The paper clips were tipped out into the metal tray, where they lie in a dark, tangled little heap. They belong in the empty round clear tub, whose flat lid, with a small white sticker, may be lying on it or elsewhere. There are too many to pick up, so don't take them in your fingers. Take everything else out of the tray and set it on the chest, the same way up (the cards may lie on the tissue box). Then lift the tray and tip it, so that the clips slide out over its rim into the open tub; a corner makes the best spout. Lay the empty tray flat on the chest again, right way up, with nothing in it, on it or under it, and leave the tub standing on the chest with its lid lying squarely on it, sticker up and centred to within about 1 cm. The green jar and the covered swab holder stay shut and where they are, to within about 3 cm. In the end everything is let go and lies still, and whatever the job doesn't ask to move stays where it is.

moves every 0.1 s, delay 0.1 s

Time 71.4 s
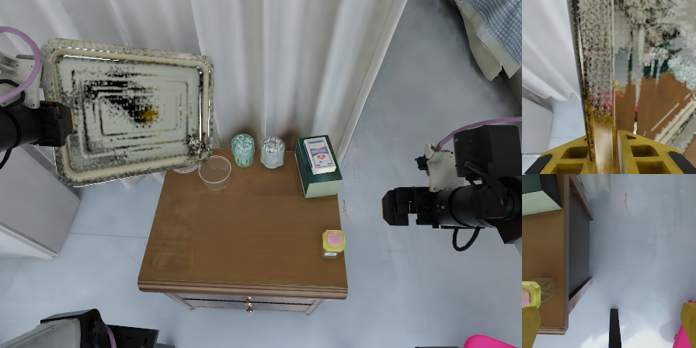C558 R571627310500591541600500501094 L410594346497561579599510495009

L514484512497513511491
L516488513496513511491
L517488513496514512491
L518487511497514512491
L518485510497514512491
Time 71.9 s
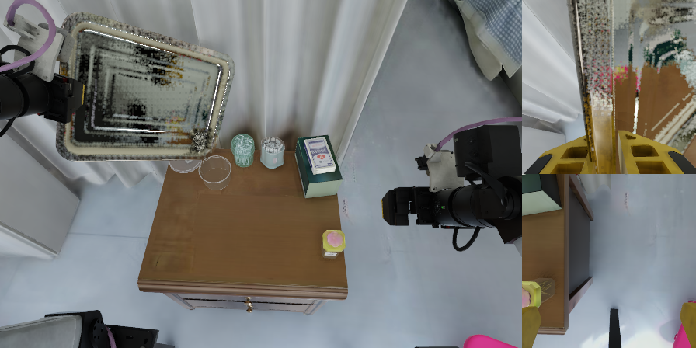C558 R571627310500591541600500501094 L417588355504561579595523478009

L520485509497515512491
L521485509497515513491
L518490505497513511491
L514495500496510509491
L509500496496507507491
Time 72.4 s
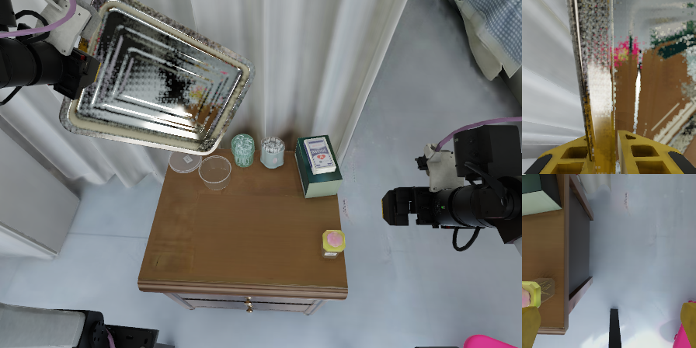C558 R571627310500591541600500501094 L426581361510559580586536462009

L507501494495505505491
L507501495496505505491
L507501496496505505491
L506501496496504504491
L504503495496503503491
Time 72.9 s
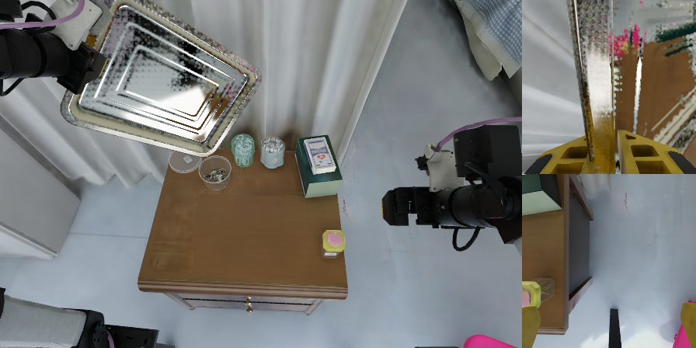C558 R571627310500591541600500501094 L429579362512560579581540457009

L501504494496502502491
L500505493495501502491
L500505493495501501491
L500505493496500501491
L500505492496500501491
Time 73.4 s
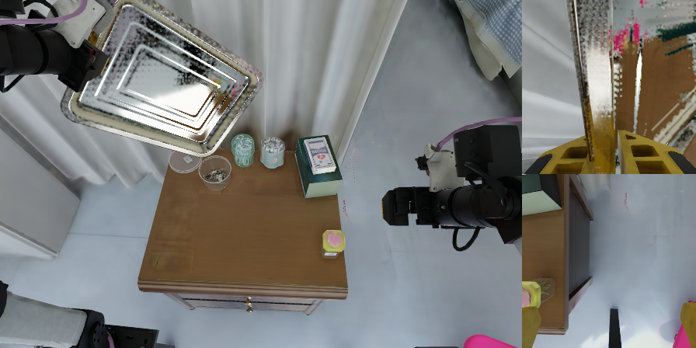C558 R571627310500591541600500501094 L429579363513560579580541456009

L500504493496500501491
L500503494
L500501496
hold
hold
